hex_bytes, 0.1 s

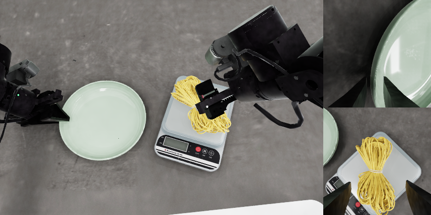R 108 458 251, -30 88 37, 87 9 49, 65. L -228 584 247, 53 85 1, 85 -53 1, 20. Camera 612, 0 90 43, 100 0 0

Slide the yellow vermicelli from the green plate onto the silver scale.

8008008008008008003EB800803803800800800C0A
